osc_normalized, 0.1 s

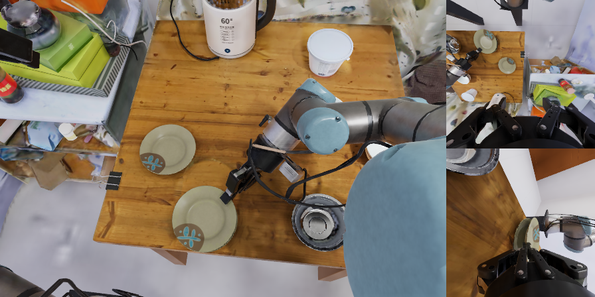R 311 53 53, -57 58 -59, -42 41 81, 4. L 370 363 428, 47 -1 -88, -1 100 -1, 87. Camera 83 -6 758, 45 10 -89, 11 -99 -6

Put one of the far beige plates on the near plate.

[0.004, 0.001, 0.000, 0.000, 0.000, 0.000, 1.00, 0.000, 0.000, 0.000, 0.000, 0.000, 0.000, -0.99]
